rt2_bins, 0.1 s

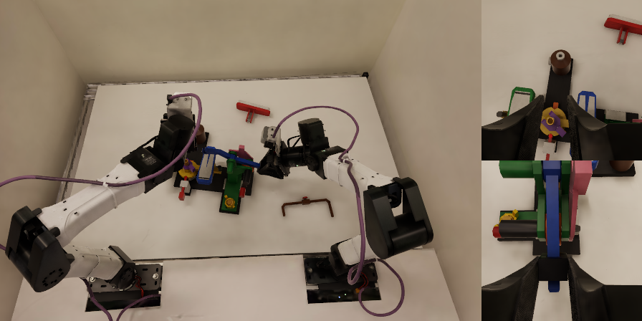R 287 -98 124, 18 88 -44, 98 -19 2, 28. L 348 119 235, 92 -4 -40, -6 -100 -3, 26. Camera -169 -24 945, 51 -1 -86, -4 -100 -1

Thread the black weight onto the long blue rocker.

0 128 128 128 128 128 128 210 128 128 128 128 128 128 172
